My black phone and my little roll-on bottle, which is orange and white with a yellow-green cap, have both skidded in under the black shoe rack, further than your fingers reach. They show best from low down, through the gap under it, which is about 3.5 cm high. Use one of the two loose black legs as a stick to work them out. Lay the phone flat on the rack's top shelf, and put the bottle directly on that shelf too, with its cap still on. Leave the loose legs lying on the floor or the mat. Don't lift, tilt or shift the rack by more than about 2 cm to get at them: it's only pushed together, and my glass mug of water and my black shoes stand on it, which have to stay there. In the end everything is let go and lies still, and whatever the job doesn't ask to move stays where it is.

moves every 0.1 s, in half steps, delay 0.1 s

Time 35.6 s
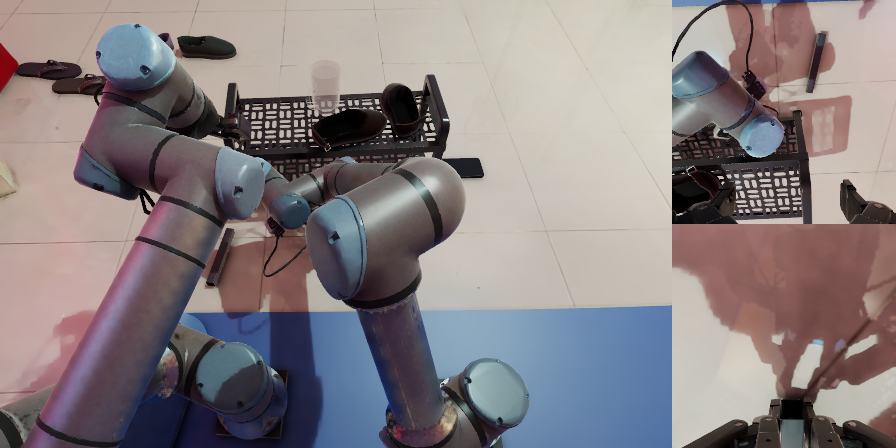C556 R495744406551586504455523586022 L444641393502588548400501503087

R509498487506502502490
R500498496510496505490
R492500503514490507490
R488498505514488507490
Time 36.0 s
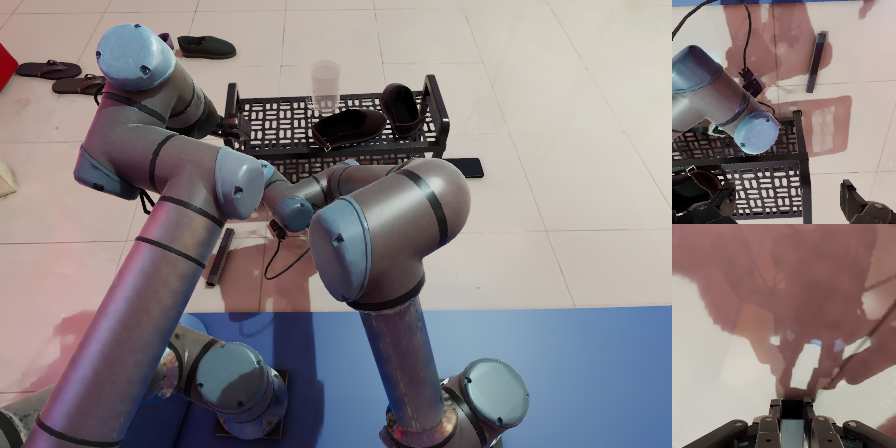C556 R496744404550586505455521587022 L444641393502588548400501503087

R486500505514488507490
R485498507514488505490
R485498507514488505490
R487498507512488505490
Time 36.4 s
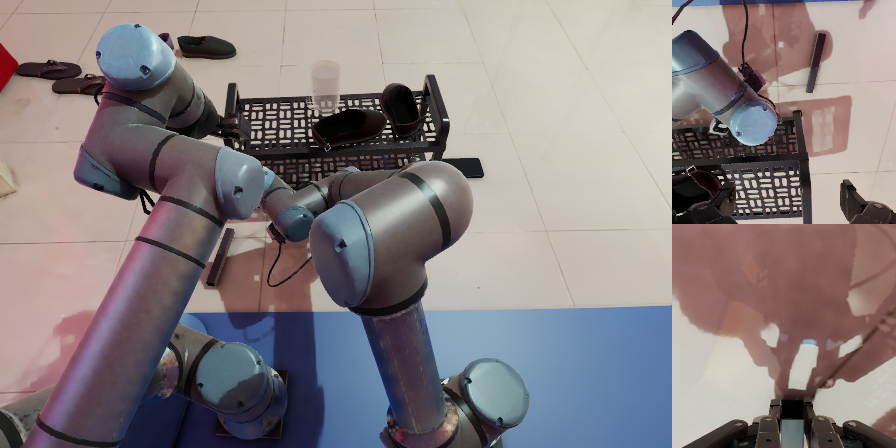C556 R494744405548587512451515586022 L444641393502588548400501503087

R488498505512490505490
R490498505510492505490
R490498503508492505490
R492498503508492505490
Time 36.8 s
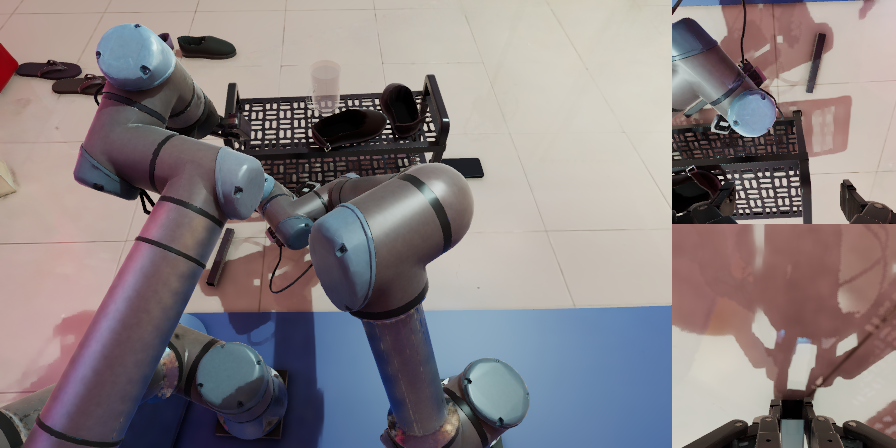C556 R493744406546587518447510584022 L444641393502588548400501503087

R492498503508492505490
R492498503508492505490
R492498503508492505490
R492498503508494505490
